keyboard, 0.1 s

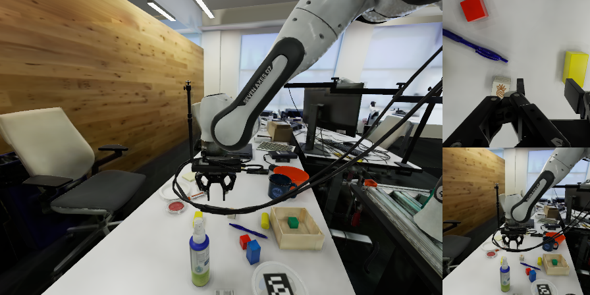R -12 363 501, 3 100 -2, -100 3 1, 49. Camera 486, 0 33 94, 100 -1 0

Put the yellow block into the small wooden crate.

> a9 f10 w2 i1 j1 x1
